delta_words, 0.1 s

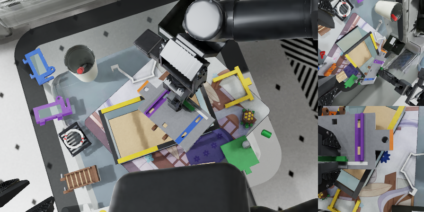R 61 992 232, 4 99 -10, 68 4 73, 11. L -259 908 11, 63 52 58, 78 -49 -39, 82. Camera 1174, 0 98 21, 100 0 0

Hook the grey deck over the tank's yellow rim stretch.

R left 14 up 1 near 6 tipnear 1 ccw 9 tipleft 1 close 11 L right 0
